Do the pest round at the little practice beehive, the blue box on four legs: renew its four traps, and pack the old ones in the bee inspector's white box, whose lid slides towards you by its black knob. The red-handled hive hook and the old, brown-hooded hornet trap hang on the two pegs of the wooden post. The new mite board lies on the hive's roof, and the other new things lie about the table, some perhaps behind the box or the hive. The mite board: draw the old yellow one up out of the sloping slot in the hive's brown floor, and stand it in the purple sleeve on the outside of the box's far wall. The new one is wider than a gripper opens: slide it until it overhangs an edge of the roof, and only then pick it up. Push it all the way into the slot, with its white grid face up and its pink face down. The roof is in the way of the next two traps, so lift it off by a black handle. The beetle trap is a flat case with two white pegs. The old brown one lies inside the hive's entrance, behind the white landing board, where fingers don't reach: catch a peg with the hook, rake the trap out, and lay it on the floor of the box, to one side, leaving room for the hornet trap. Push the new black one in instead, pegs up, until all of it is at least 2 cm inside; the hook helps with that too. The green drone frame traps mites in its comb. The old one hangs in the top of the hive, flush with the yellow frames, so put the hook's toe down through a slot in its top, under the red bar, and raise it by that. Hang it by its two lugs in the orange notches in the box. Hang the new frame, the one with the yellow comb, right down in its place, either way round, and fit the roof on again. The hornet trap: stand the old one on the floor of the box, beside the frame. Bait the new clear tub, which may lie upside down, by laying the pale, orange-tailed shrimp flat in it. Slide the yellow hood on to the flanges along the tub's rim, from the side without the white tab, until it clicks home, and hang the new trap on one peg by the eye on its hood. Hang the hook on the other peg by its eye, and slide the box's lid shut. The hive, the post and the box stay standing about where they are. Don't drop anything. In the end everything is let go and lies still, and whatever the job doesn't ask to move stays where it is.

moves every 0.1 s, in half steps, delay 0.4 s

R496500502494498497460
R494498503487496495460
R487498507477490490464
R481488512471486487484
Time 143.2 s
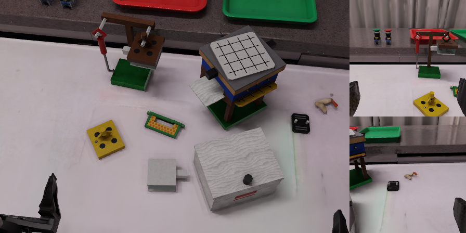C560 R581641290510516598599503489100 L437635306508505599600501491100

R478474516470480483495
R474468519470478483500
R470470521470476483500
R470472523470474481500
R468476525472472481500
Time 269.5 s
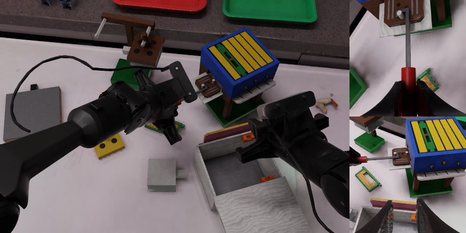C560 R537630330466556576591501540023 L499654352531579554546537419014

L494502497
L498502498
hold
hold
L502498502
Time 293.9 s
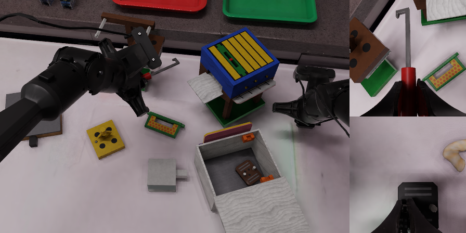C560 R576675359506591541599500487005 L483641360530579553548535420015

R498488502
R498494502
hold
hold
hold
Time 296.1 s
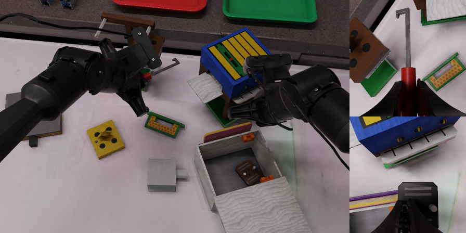C560 R540644342492590542599501517005 L483641360530579553548535420015

R422504524498474498496
R428518542496474496496
R435524549498478496496
R444528560498480498496
R451528569500482498496
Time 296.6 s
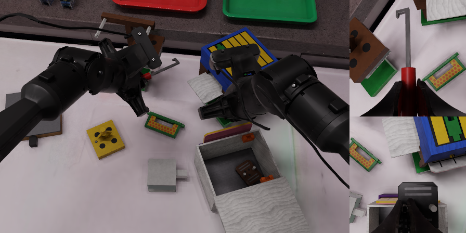C560 R524636341483589543594502533005 L483641360530579553548535420015

R459526567500482498496
R472530561500486500496
R486532556500492500496
R495528549500496500496
R499520532
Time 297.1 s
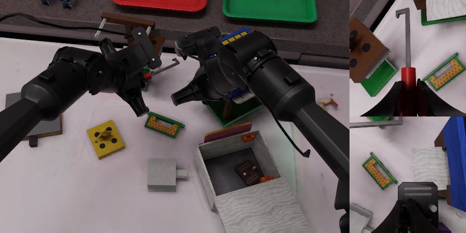C560 R511640354478589540588501547005 L483641360530579553548535420015

R504520520
R507520511
R509522511
R507524511
R505520510
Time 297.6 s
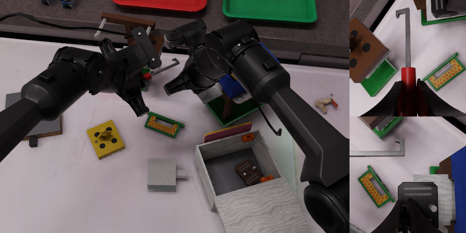C560 R509645361477589539586500551005 L483641360530579553548535420015

R505512508
R503508508
R503506506
R503506506
R503506506
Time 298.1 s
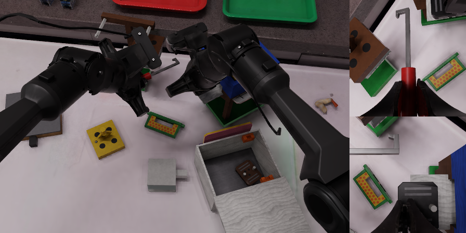C560 R510647362477589538586500551005 L483641360530579553548535420015

R503506506
R502510504
R502514502498500500496
R502518500496498498496
R500516498
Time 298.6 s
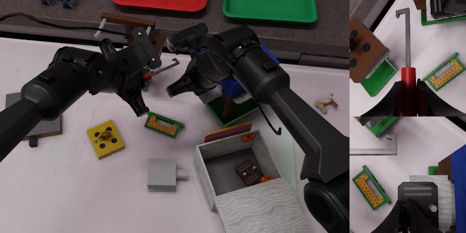C560 R510648363477589539586500551005 L483641360530579553548535420015

R500510498
hold
hold
hold
R504504500
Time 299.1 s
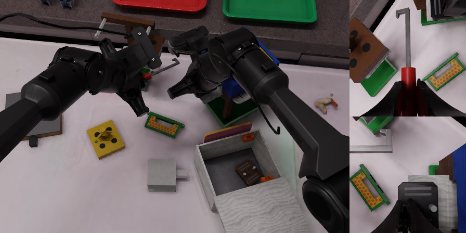C560 R510651363477590537586501551005 L483641360530579553548535420015

R508510501
R508512503502500498496
R511510505
R511508507
R511504509
R509500507
R508500503
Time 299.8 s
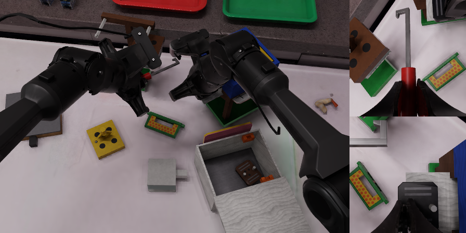C560 R511653363477590537586501551005 L483641360530579553548535420015

R504500502
hold
hold
R502502500502500500516
R502502500502500500516
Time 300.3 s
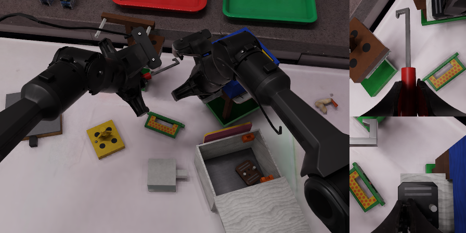C560 R512654364477590538586500551005 L483641360530579553548535420015

R502500500502500500511
hold
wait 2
R507484487
R512468479
R526456461506502503500 L507506487
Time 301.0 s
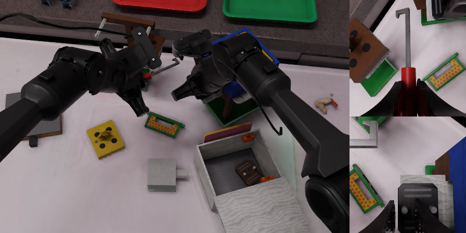C560 R512654364477589539586500551019 L483641360530579553548535420015

R537444448515504509500 L514512476
R527454465517504508500 L510512479
R527460467523506512500 L518520464
R532468460528506515500 L527524451
R527476467524506514500 L524522457
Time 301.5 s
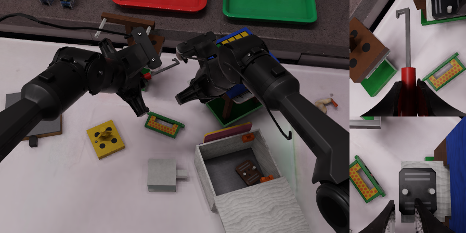C560 R517650357477589539586500551019 L484642359530580553548535420015

R529466469528508515500 L519522468
R528460463528508515500 L515522474
R535456454532508517500 L515526474
R536454456532508517500 L512526483
R531458465530506517500 L505524491
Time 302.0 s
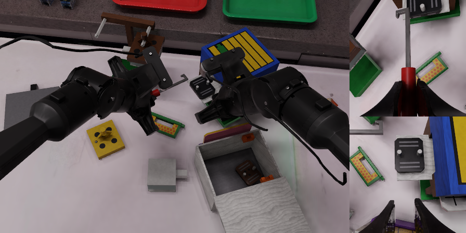C560 R524644348472581551588499548019 L488646351530580552548535419015

R523464473526506515500 L502520498
R518470482521504512500 L502522500
R511478489517504510500 L502522498
R508482495513504509500 L500522498
R504486500511504509500 L500520498
